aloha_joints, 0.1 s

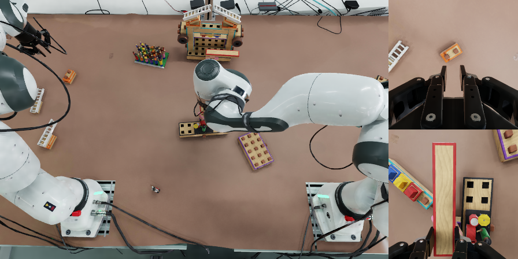R joints 64 26 -7 -107 -7 133 146, 360 12 131, 11 -6 -99, -99 -13 -11, 31. L joints -28 19 50 -114 -21 129 -8, 583 708 210, 8 1 -100, 64 -77 5, 23. Camera -49 58 1044, 33 1 -95, 1 -100 -1
[-0.493, 0.334, 0.873, -1.996, -0.362, 2.255, -0.144, 0.26, 1.121, 0.451, -0.121, -1.859, -0.123, 2.326, 2.541, 0.35]

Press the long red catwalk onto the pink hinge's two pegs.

[-0.493, 0.334, 0.873, -1.996, -0.362, 2.255, -0.144, 0.26, 1.120, 0.456, -0.119, -1.854, -0.121, 2.324, 2.541, 0.00]
